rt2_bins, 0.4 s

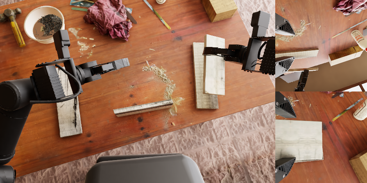R 500 -276 121, 42 34 -84, -3 -92 -39, 87. L 423 62 215, 45 -70 -56, -9 -66 75, 49. Camera 150 -1 868, 27 2 -96, 0 -100 -2

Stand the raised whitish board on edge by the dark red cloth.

0 121 160 143 154 124 114 96 123 85 132 130 124 111 141
